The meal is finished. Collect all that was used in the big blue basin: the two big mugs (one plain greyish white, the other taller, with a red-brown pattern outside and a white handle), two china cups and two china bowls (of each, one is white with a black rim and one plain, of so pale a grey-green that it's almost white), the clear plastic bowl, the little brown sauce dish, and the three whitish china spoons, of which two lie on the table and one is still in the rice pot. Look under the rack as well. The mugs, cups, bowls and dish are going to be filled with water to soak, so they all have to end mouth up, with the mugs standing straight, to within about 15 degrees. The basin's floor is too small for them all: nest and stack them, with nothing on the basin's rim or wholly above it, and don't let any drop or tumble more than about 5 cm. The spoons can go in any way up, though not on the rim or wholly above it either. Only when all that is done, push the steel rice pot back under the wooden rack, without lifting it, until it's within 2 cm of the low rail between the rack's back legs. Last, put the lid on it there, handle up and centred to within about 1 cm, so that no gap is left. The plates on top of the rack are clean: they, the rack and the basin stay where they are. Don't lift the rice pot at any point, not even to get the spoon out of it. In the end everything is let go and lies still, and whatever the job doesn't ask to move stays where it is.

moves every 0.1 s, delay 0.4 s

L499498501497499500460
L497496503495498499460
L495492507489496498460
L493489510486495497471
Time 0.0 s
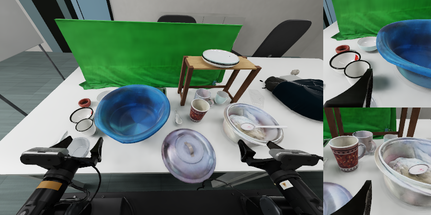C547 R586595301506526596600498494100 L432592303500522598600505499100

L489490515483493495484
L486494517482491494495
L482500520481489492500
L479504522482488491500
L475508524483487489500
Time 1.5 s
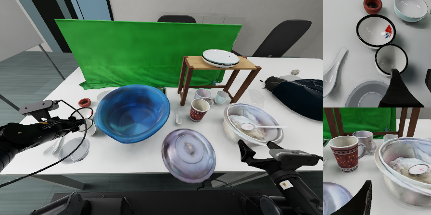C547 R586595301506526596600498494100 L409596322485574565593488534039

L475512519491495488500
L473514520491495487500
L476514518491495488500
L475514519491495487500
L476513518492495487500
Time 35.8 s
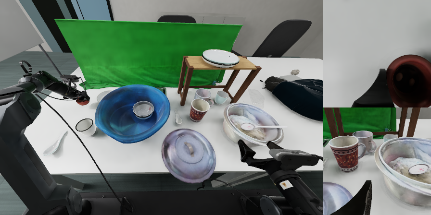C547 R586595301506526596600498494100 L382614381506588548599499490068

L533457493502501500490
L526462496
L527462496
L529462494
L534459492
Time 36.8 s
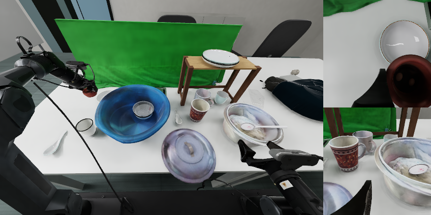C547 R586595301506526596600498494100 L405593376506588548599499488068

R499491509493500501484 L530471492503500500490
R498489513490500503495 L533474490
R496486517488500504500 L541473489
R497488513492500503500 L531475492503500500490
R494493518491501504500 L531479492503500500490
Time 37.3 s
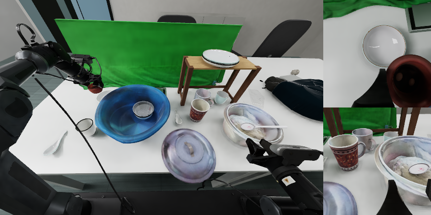C547 R586594302506532595600499494042 L415586374507588548599499488068

R492496524488502505500 L534484490503500500490
R490495531487503506500 L542486489503500500490
R493494523491503503500 L532485493504500500490
R493498525493505503500 L530488496505500500490
R492501529492505502500 L532493497505500500490
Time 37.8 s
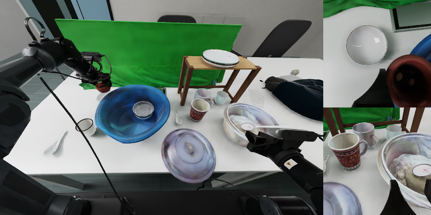C547 R584590309503547588600504494039 L430583370507588546599499487068

R489501535491507504500 L538497496505500500490
R493499526494505502500 L529494498505500499490
R491502527495506502500 L527496499506499499490
R488505531494508501500 L528499499506499499490
R485506538493510502500 L534504499506500499490
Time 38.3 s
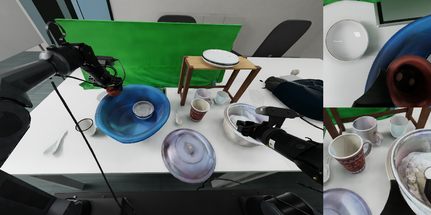C547 R580589321504559581599510488039 L444586367507589545599499486069

R490503530495508501500 L528500500505500499490
R490504529496509500500 L528501502505500499490
R487506531497510500500 L529506502505500499490
R486507535497512500500 L532511501504500499490
R490505529498510499500 L527509502503500499490
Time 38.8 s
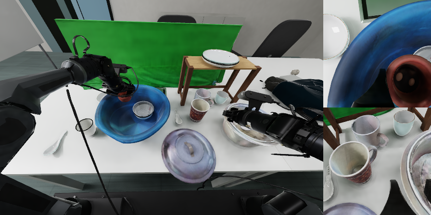C547 R574591334509566574597512477039 L456593364507589546599500485069

R492504524498509499500 L523506503503500499490
R493504520499508499500 L520502503504500498490
R494504519499507499500 L519501503504500498490
R496504516499506498500 L517499504504500498490
R497502513499505498500 L515497504504500499490
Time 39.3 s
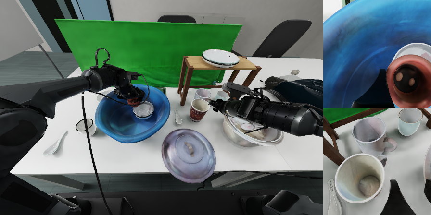C547 R568594346517569570593512465039 L466600363507589546599500484069

R498501510500504498500 L513496504504500499490
R499501509500504498500 L511495504504500499490
R499501508500504498500 L510494504503500498490
R499501508500504498500 L510494504503500498490
R499501508500503498500 L511494504503500498490
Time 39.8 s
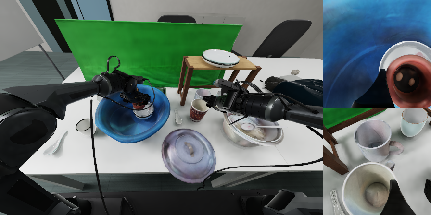C547 R565595351521570568591512459039 L471604362508588547599500484069

R501500506500502498500 L510493504504500498490
R502499503 L507491505504500499490
R503499501 L505489505504500499490
R503499501 L504489505503500499490
R503499501 L504489505503500499490
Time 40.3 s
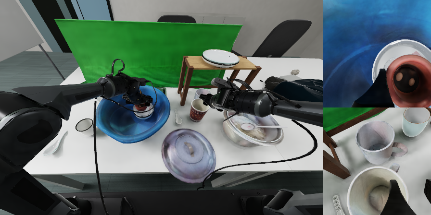C547 R563597355523571567589512456039 L473606362508588546599500484069

R503499501 L505489505503500499490
R502499500 L504489505503500499490
L503490504
L502493503
L501495502
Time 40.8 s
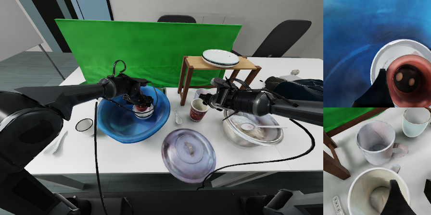C547 R564597355524570567589511455039 L474607362508588547599500484069

L500496501
L499498500
hold
hold
hold
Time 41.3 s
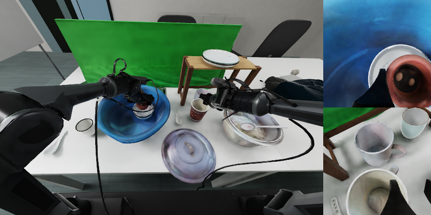C547 R564596355525570567589511455039 L475605363508587549599500484069

R501502502500497500500 L500507500499500501490
R502504504500493500500 L500515501498500502490
R500512505500489500500 L500522501498500502490
R500519505500487499500 L501529501
R499523503500491499500 L502528500
R498526501500495500500 L501527499
R498522500 L501522498
R499518499 L501519498
R499511499 L501515498
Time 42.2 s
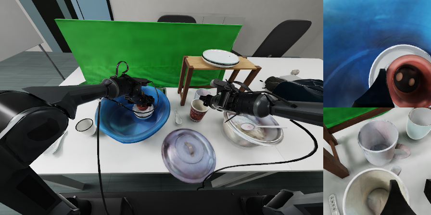C547 R564600357519569569593509465039 L475609364507587549599501484069

R499507499 L501512498
R500505498 L500511498498500500514
R500505498 L500510497498500500510
R500505498 L500510497498500500508
R500505497 L500510497
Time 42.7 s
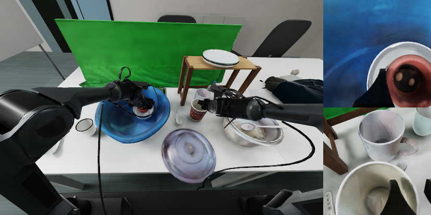C547 R564606357518569570593510466039 L475613364507587549599501484069

R501504498 L500510497
R501502499 L500508498
R501501500499500500461 L500504499
R500500500500500500461
R500500500500500500476
